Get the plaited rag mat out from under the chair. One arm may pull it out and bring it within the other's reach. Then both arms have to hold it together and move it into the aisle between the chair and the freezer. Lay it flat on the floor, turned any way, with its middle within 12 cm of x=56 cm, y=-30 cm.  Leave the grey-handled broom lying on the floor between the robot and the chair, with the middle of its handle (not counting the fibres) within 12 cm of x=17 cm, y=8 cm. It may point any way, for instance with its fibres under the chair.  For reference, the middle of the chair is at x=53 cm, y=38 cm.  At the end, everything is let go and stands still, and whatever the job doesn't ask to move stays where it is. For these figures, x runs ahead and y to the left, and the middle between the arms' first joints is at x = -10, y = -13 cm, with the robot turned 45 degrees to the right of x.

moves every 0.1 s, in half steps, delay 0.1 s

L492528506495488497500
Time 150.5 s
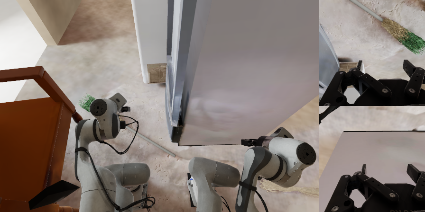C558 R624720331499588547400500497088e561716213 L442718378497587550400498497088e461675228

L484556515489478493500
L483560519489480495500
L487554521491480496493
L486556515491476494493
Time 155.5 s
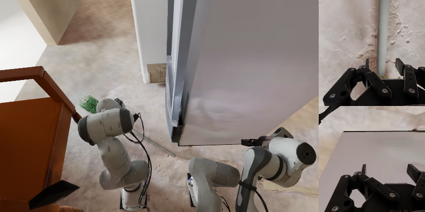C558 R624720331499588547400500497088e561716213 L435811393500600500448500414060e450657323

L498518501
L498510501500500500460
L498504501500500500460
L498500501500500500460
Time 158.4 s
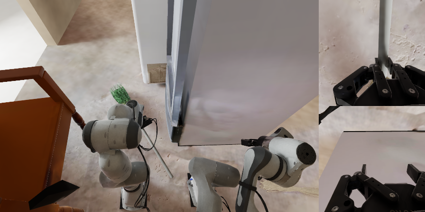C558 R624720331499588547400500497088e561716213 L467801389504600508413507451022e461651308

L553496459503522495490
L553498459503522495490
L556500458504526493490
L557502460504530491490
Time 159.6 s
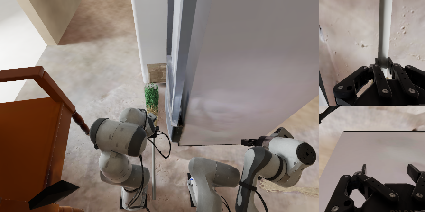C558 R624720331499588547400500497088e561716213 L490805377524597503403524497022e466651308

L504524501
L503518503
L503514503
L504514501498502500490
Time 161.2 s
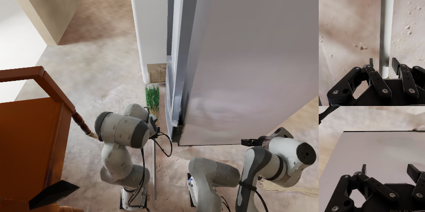C558 R624720331499588547400500497088e561716213 L491812377524597501403524497045e467653316

hold
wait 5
L492456500500500498500
L483414502501500496500
L491386510508500485513
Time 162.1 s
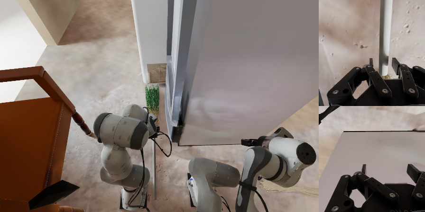C558 R624720331499588547400500497088e561716213 L490807378525597502403525498045e466652312

L502398517514500477513
L509454513510500484511
L504492501
L501506496
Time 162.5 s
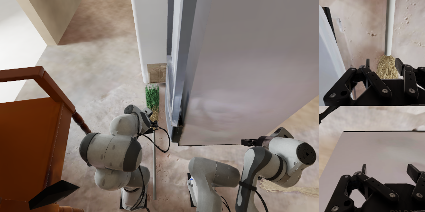C558 R624720331499588547400500497088e561716213 L490791381535593508406535499058e462648293

hold
hold
L499498504500498498500e498500501
L490498514501492496500e498500508
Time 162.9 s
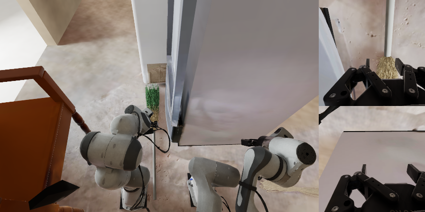C558 R624720331499588547400500497088e561716213 L490791381535593508406535499058e462649294

L481500528503484495500e496502517
L467506543505476495500e497502530
L450510552507470498500e494504540
L434514558509464498500e495506546
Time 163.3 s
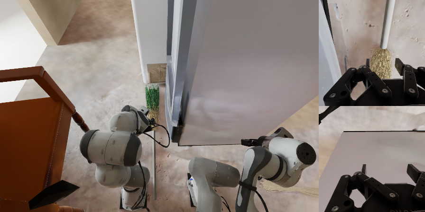C558 R624720331499588547400500497088e561716213 L484791388536592516409538486058e461649298

L414518557508458500500e494508550
L393524550508454502500e495510554
L373528541506448508500e496512557
L356530527505444512500e496516559
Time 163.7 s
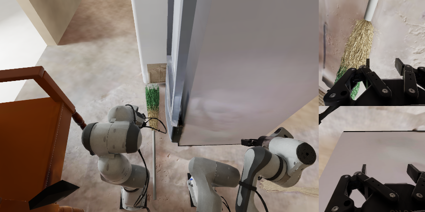C558 R624720331499588547400500497088e561716213 L459796399524591534420538454058e460651309

L344532505500444516500e497518561
L335532483497442520500e498522559
L334528462494442523500e502524558
L343524441492442525500e504526559
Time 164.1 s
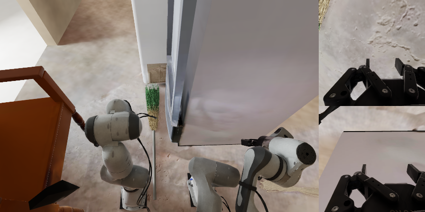C558 R624720331499588547400500497088e561716213 L428802397498593537440528425058e459655320

L352516425488442524500e505528555
L366508410486444525500e502528550
L385500404484448523500e503528546
L410494406485452521500e506528545
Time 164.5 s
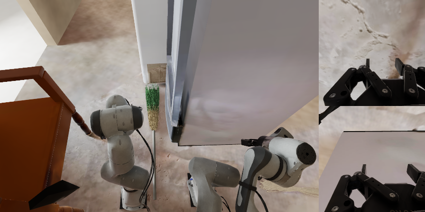C558 R624720331499588547400500497088e561716213 L397805378468593520474512404058e460660331

L423488409485454519500e507526539
L442484416486460517500e510524535
L459482432488466514500e509522529
L471484441491470510500e509518523
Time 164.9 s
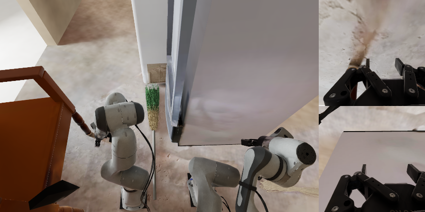C558 R624720331499588547400500497088e561716213 L382802358453588496507499400058e460665339

L478486456494476509500e504516519
L485488470494482507500e503512515
L496496485497490503500e504508509
L497498497e503504505
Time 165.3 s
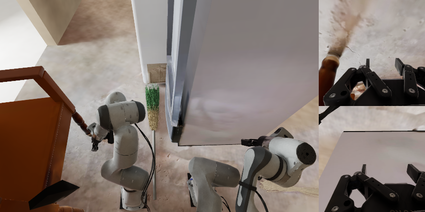C558 R624720331499588547400500497088e561716213 L378800349450585483524495403058e461668342

L498498501
hold
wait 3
L472500489501510504500
L444500476500520508500
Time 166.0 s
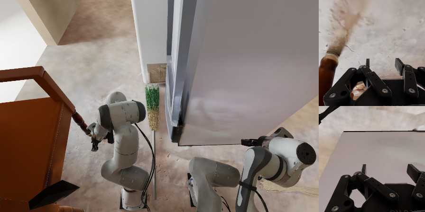C558 R624720331499588547400500497088e561716213 L376799349449584485521495402058e463669343

L436504468502520511500
L441504471502520511500
L438500477502522511500
L439500473500520508500
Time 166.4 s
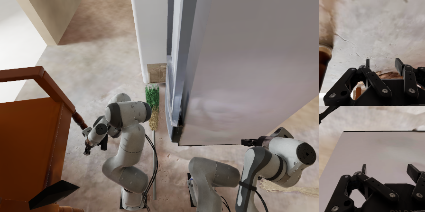C558 R624720331499588547400500497088e561716213 L365800343442581493508497400058e469674347

L437502470500520508500
L436500474502522511500
L441502473502520511500
L443504474502520511500
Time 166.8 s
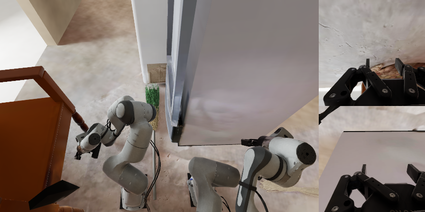C558 R624720331499588547400500497088e561716213 L351800337436577502493497400058e475685355

L438502477502522509500
L435502472502520509500
L438504468502520509500
L438502475502520511500
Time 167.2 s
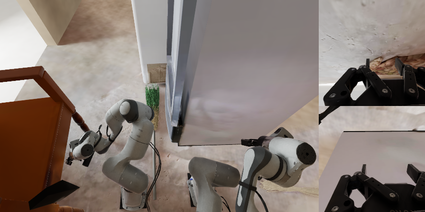C558 R624720331499588547400500497088e561716213 L339800332432572513478497403058e472698363

L444502476502518509500
L465504483501510504500
L472502489501510504500
L475502492499510506500
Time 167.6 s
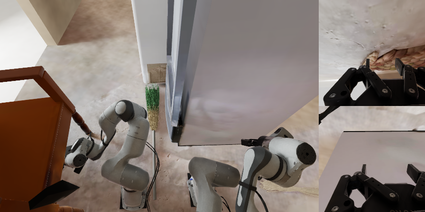C558 R624720331499588547400500497088e561716213 L329800328430568521468496406058e463706367

L470504487499510504500
L474506488500508502500
L479504493501506502500
L485502492
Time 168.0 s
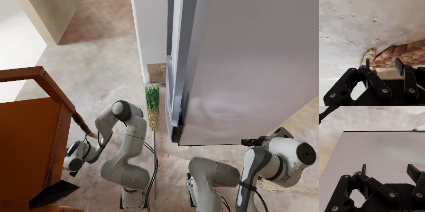C558 R624720331499588547400500497088e561716213 L324801326430566526461495408058e458709368

L487502493500504502500
L487504495500506502500
L485504492
L485504492500504500500
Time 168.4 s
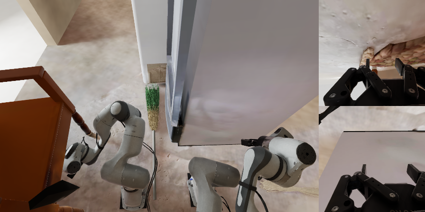C558 R624720331499588547400500497088e561716213 L321801324429565528458494409058e455710368

L492502498
hold
hold
L502504499
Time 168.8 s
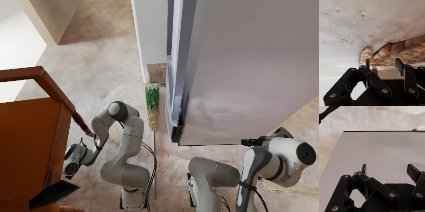C558 R624720331499588547400500497088e561716213 L320801324430565529457494410058e452711368

L502504499
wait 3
L475508510
L447514522
L448514518
L449516516500498500500
L449512523
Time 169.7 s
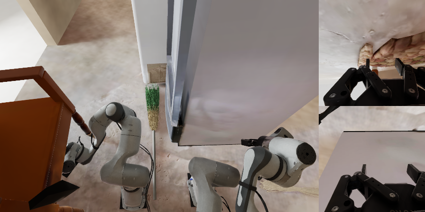C558 R624720331499588547400500497088e561716213 L312803328430565529457494410058e447714368

L456510522e466504494
L458516512e463504493
L464514512
L462512520
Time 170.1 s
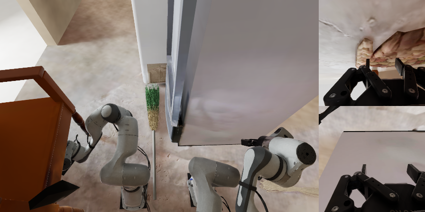C558 R624720331499588547400500497088e561716213 L302805332430565529457495410058e441716367

L477508509
L485512504
L486514507
L483516510
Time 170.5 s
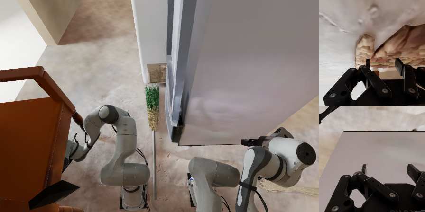C558 R624720331499588547400500497088e561716213 L299807334430565529457494410058e438718367

L486510505e483496494
L491508504e485490494
L491506504
L489510503
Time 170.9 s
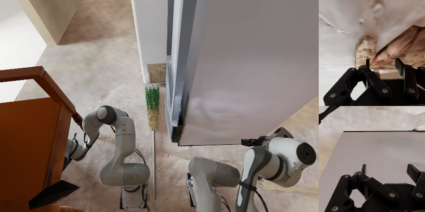C558 R624720331499588547400500497088e561716213 L297810336430565529458494410058e435719366

L489512503
L489508503
L493504502
L498504501
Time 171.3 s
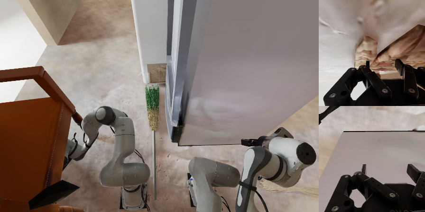C558 R624720331499588547400500497088e561716213 L295811336430565529457494410058e434719366

hold
hold
L498502500502498500482
L498500500500498500482
L500500502500500500460
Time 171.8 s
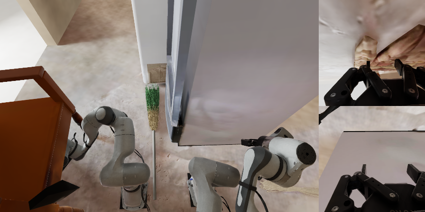C558 R624720331499588547400500497088e561716213 L295811336429565528459494409051e434719366

L502504509500502498460
L503506505500502498460
L504506501500500498465
L501508494500500498475
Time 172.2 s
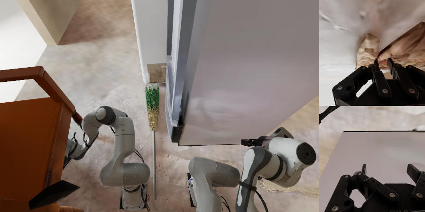C558 R624720331499588547400500497088e561716213 L295810338429564529458494410015e434719366

L501510488499498498485
L501508486499498498487
L501508488498498500487
L501508488498498500487
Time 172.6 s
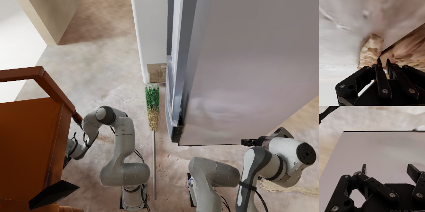C558 R624720331499588547400500497088e561716213 L295810338429564529458495410013e434719366

L501506488
L501506488
L501506488
L501506488
L501506488
L501506488
L501506488
L501506488
L501506488
L501506488
L501506488
L501506488
L501506488
L501506488
L501506488
L501506488
L501506488
L523500497500500498490
L543492508500502498490
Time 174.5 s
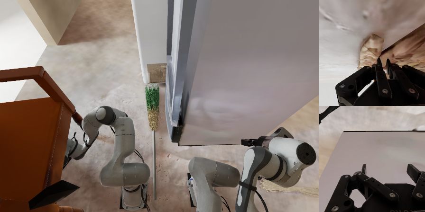C558 R624720331499588547400500497088e561715213 L295810338429564529458495410013e435719366

Re465474510 L569494521503504497490
Re454468513 L578496535505506497490
L565496530504506499490
L562496525502504499490
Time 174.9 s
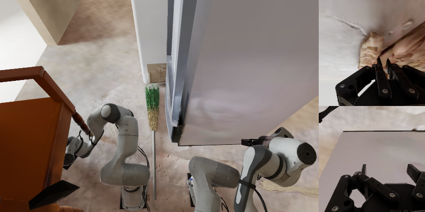C558 R624720331499588547400500498088e557712214 L309810344432565533454497411013e445713367

Re479484509 L564496524501504496490e540454495
Re474478512 L566496526e541452491
L567496520498502491490
L568498515497502489490
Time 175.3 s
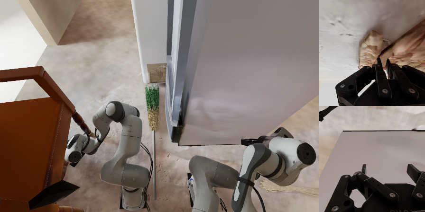C558 R624720331499588547400500498088e553709216 L321809348434567534452498412012e454706366

L567498514497502487490
Re474482512 L571498513495502486490
Re467478517 L574500510492500484490
R503502497 L570500507492500484490
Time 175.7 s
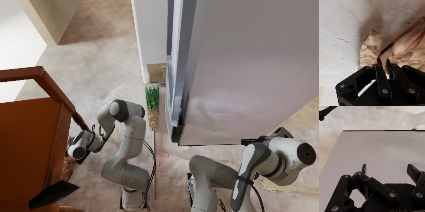C558 R624720331498588548400500497088e551708217 L333809351440573533451499413012e461699364

L572502507490500483490
L574502508490500481490
Re483486510 L574502508492500482490
R472490506498500508500e480480514 L574504508492500482490
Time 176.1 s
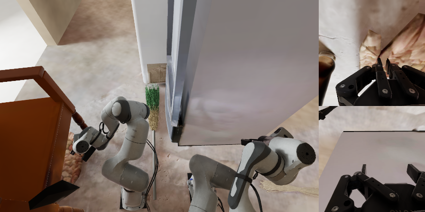C558 R624720331499588547400500497088e547705219 L346809353449582527451499413012e467689359

R444482509496500517500 L569504504492500484490
R431474512493500521500 L571504505490500483490
R461482509497500512500 L553506503495500488490
R458484510497500512500 L553506503495500486490
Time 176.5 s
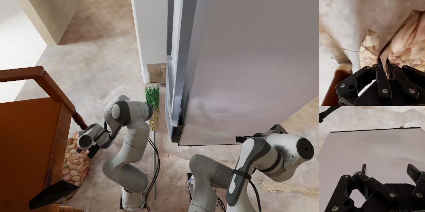C558 R613717333489588545401489497088e546702220 L359809355457588523451499413011e471680352

R444484511498500518500e491482510 L559508504494500484490
R431476514495498519500e491478512 L577506506490500481490
R461484507495500511500 L559506504493500486490
R461486509495500513500 L553506503493500488490
